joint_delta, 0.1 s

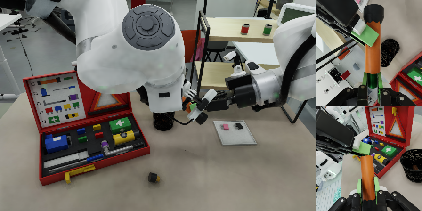R joints 16 -11 -3 -145 82 114 -103, 411 -99 193, 2 93 -36, 91 -17 -39, 26. L joints -44 -8 -5 -131 49 151 49, 432 -33 230, 64 -20 -74, -50 62 -60, 17. Camera -83 26 582, 79 -4 -61, -2 -100 3

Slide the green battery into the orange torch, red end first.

R500500500500500500500474 L500500500500499499500514
